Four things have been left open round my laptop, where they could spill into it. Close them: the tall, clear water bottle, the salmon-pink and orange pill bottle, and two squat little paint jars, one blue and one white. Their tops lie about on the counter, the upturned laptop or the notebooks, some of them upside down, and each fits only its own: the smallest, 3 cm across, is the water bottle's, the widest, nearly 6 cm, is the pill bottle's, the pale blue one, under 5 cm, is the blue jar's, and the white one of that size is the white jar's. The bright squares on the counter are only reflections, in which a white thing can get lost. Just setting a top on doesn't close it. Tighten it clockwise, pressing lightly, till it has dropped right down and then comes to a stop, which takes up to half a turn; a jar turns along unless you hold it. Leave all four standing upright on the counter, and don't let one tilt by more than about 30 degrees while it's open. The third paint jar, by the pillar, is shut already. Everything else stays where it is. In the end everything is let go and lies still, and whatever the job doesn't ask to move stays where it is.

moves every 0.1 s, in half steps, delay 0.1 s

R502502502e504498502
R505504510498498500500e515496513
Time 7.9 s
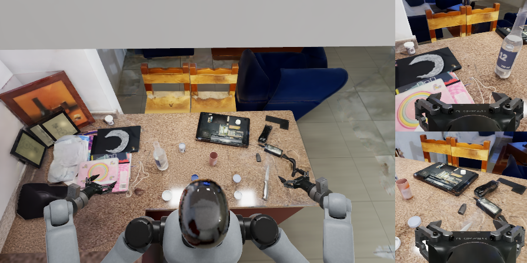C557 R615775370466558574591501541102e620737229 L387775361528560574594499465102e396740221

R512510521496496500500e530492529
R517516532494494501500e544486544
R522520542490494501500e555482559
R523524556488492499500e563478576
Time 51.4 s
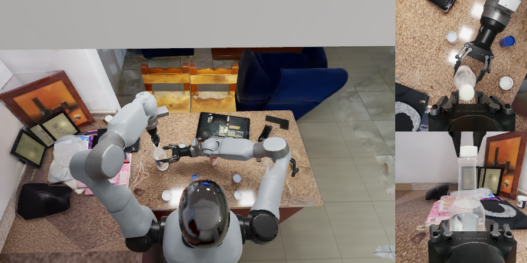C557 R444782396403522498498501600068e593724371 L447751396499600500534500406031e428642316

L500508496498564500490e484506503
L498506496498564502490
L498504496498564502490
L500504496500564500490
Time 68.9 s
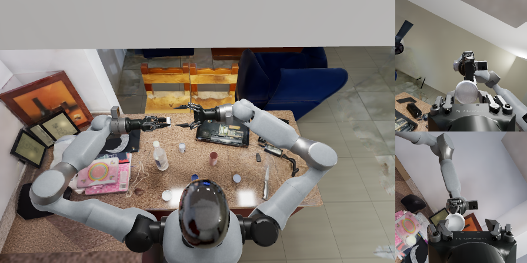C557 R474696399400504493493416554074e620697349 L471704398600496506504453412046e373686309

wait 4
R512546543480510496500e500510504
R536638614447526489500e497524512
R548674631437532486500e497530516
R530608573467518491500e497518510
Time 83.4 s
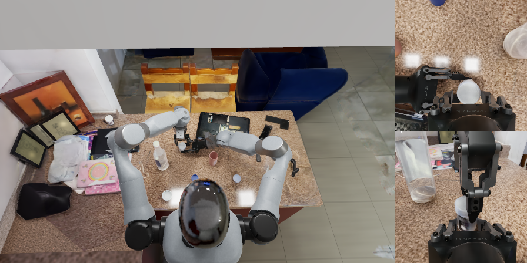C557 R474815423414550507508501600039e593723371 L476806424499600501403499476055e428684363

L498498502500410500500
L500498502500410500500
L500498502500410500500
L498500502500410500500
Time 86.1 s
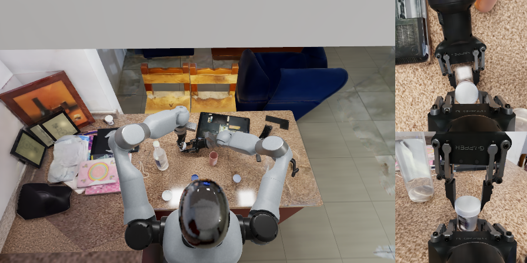C557 R475815424414550508509500600040e593723371 L477806425500600499476499403046e428686364

R498500496 L500502502500508500490
R498500496
R498500496
R498500496
R498500496 L500500504502516500490
R498500496 L500500504502532500490
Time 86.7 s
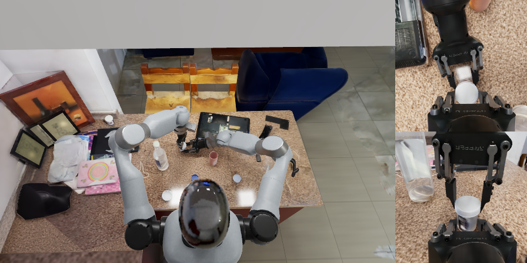C557 R475815424414550508509500600040e593723371 L477806425500600499469499405046e428686364

R496500496 L500502502502524500490
R497500494 L500502502500508500490
R497500494
R497500494
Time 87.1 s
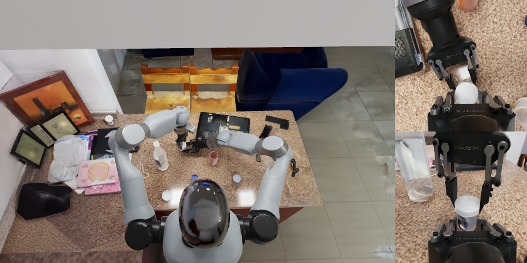C557 R475815424414550508509500600039e593723371 L477806425500600499460500408045e428686364

R497500494
R497500494
R497500494
R497500494
R497500494500498502532 L498500502502500500514
R497500494500498502532 L498500502502500500511
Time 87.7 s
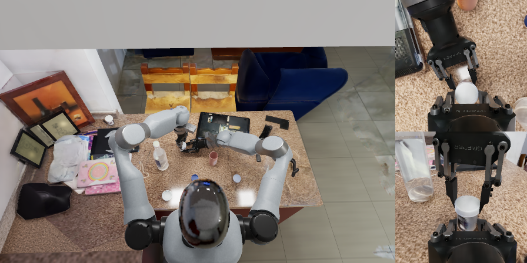C557 R475815424414550508509500600041e593723371 L477806425500600499460500409046e428686364

R496500496500498500529 L498502502502500500510
R503500508500502498510 L496500500
R505500510
R503498508
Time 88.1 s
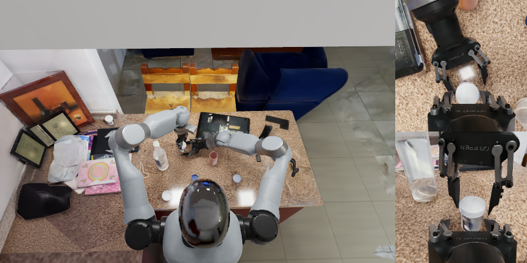C557 R474815422414550506507501600070e593723371 L477806425500600500459500409056e428686364

R503498508
R502498504
R522478502500500500509 L500478500500500500523
R540458500500500500509 L500458500500500500523
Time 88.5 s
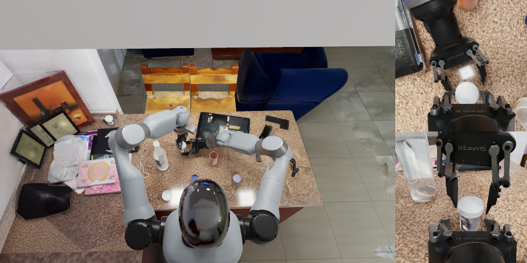C557 R475814423414550506508501600072e595721370 L477805425500600500459500409062e428685363

R550446498500502500507 L502444502500500500516
R547448492 L506446499
R527470490e519470488 L506468501
R509490495e502484498 L506488501e492502499
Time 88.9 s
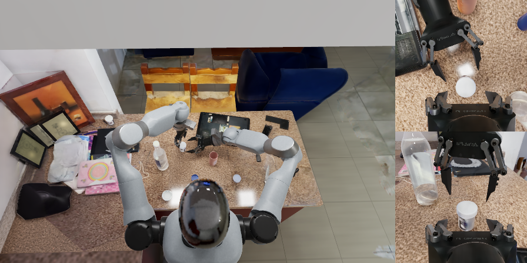C557 R484804424414550508509500600079e601716367 L477796425499600501460501408078e427681361

R499504492 L504500496
R497502492 L504502496
R499502494 L502502496
R498502496 L502502496
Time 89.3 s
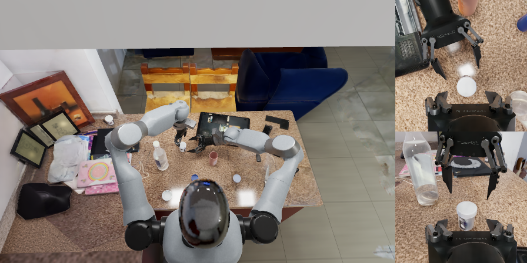C557 R484804423414550507509501600079e601714367 L477796425500600501460500409078e427681361

hold
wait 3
R512492503e507494495
R545470510498502498500e528476482
R593438518498506498500e556452459
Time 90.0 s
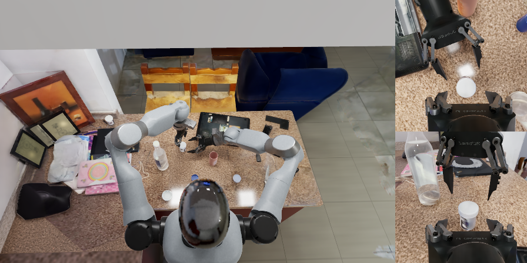C557 R487802423414551506508502600079e605711364 L477796425500600500460500409078e427681361

R633404522496510500500e580434433
R654376508494514501500e597428406
R662348486491514509500e607432379
R654328458490512517500e609448357
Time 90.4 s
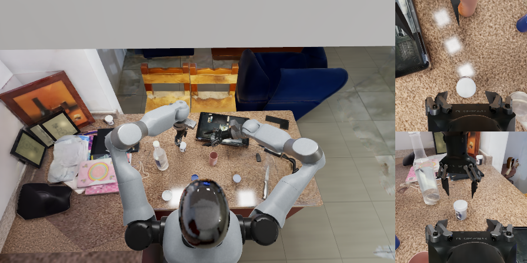C557 R515779423414549510515508599079e620701347 L477796425500600500460500409078e427681361

R641320432492510525500e604472343
R615314406493506535500e593500336
R591320386494500544500e579530340
R568330372498492548500e563558355
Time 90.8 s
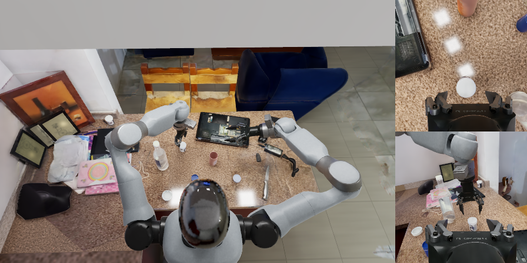C557 R540742405405529510515518597079e638699318 L477796425500600500460500409078e427681361

R550346368502486548500e547576376
R537364375504482545500e531584400
R528392390507482539500e519580427
R522420414505484531500e510566451
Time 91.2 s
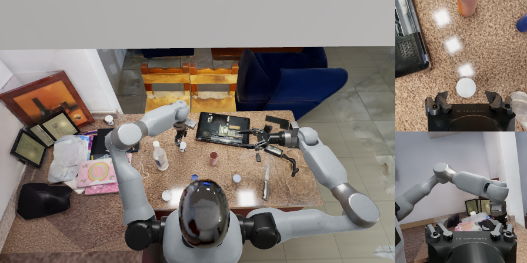C557 R548714380400498498498519598079e646711298 L477796425500600500460500409078e427681361

R513456447504490518500e504542472
R504482478503496508500e501518490
R501494494
hold
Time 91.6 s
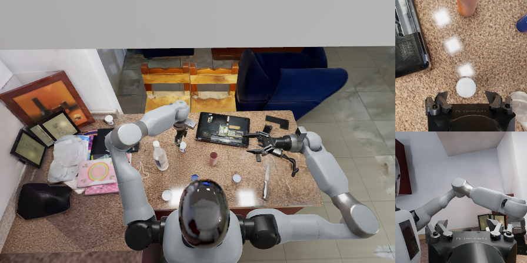C557 R550709373401490493492517598079e647718293 L477796425500600500460500409078e427681361

hold
hold
L505500490500504500500e502490496
L511502465502512502500e512466483
L512504431504518502500e521434466
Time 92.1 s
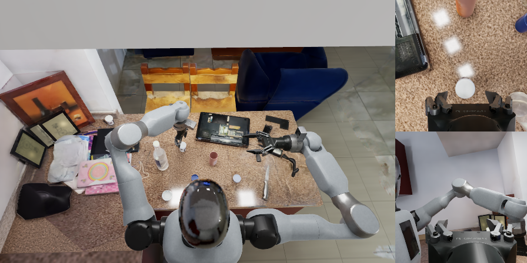C557 R550709373401490493492517598079e647718293 L478796423500600501457501410078e428678359

L501510398504522504500e525416450
L481518382499518506500e525416442
L472518387498510504500e525430446
L473512423e516454461
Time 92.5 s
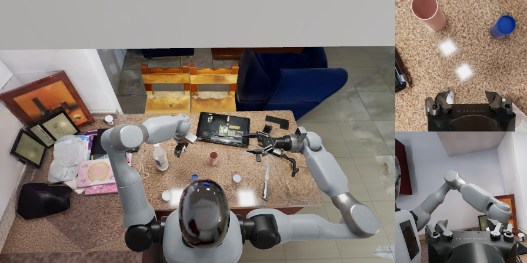C557 R550709373401490493492517598079e647718293 L477798403499600503447502415078e432665351

L485506465e508480483
L497502490
hold
hold
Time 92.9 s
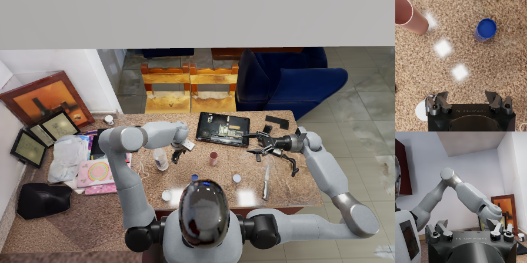C557 R550709373401490493492517598079e647718293 L475799398498600502447501415078e434660347

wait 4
L499504490e504496496
L496514457498500500500e511484487
L488526415494496497500e518470474
L473534377492492497500e526460460
L455536355494486499500e531454451
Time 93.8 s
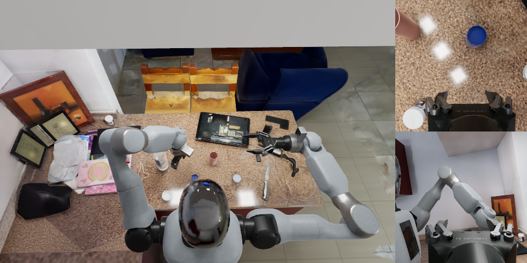C557 R550709373401490493492517598079e647718293 L474803385501600501450501414078e437655342

L442532342494478501500e533452445
L434524343496474502500e531456443
L436516362498474502500e527462446
L446508387498478504500e522472458
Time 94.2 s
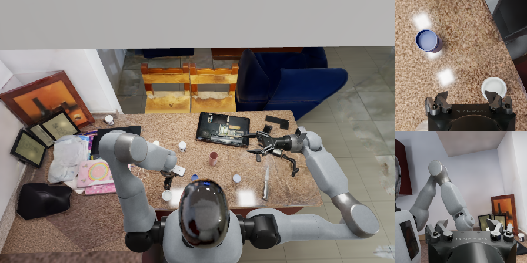C557 R550709373401490493492517598079e647718293 L462808358501600501466501406078e442647332

L464504427498486504500e514484473
L485502469500494502500e507494489
L497500492
hold
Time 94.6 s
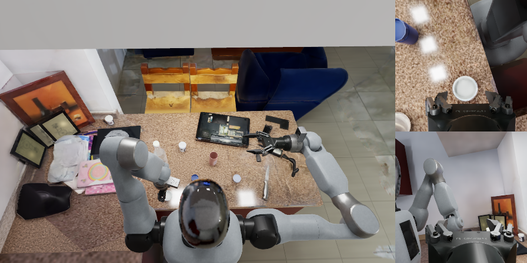C557 R550709373401490493492517598079e647718293 L458808349499600500472500404078e445644328

hold
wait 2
L498512502
L498524502
L496532500e450532546
